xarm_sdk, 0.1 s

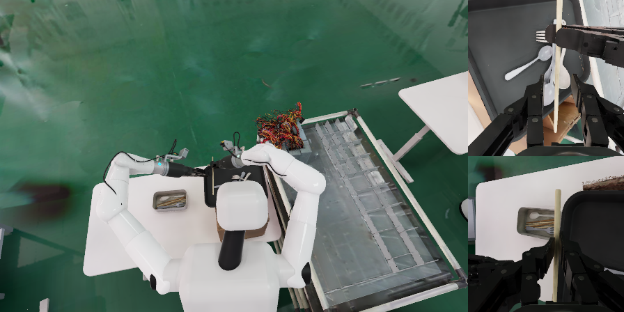R 540 82 433, 31 57 -76, 16 -82 -55, 4. L 491 107 438, 17 -76 -63, -20 -65 73, 29. Camera -107 -27 1581, 52 0 -85, -3 -100 -2
right.set_servo_cartesian([539.6, 82.3, 432.6, -144.4, -20.3, -3.0])
right.set_gripper_position(39)
left.set_servo_cartesian([491.3, 107.0, 437.8, 130.7, -15.4, 0.1])
left.set_gripper_position(259)

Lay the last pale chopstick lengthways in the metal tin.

right.set_servo_cartesian([539.6, 82.1, 432.4, -144.4, -20.3, -3.0])
right.set_gripper_position(0)
left.set_servo_cartesian([494.1, 90.4, 427.2, 130.5, -15.3, 0.0])
left.set_gripper_position(256)
